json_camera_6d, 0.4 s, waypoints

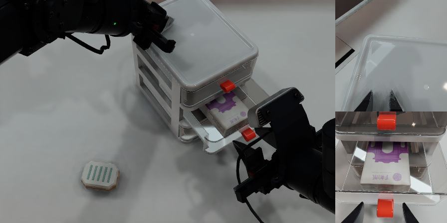R 123 42 603, -49 -32 81, 83 -46 32, 41. L -7 -141 615, 61 -12 78, 66 63 -41, 13. Camera 601, 0 -55 -83
{"right": {"position": [0.123, 0.042, 0.603], "rotation": [-0.278, -0.827, -0.488, 0.826, -0.465, 0.318], "gripper": 0.041}, "left": {"position": [-0.007, -0.141, 0.615], "rotation": [0.441, -0.767, -0.465, 0.657, 0.629, -0.415], "gripper": 0.013}}

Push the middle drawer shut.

{"right": {"position": [0.096, 0.004, 0.624], "rotation": [-0.265, -0.823, -0.502, 0.833, -0.458, 0.310], "gripper": 0.040}, "left": {"position": [-0.011, -0.127, 0.625], "rotation": [0.462, -0.782, -0.417, 0.659, 0.618, -0.428], "gripper": 0.013}}
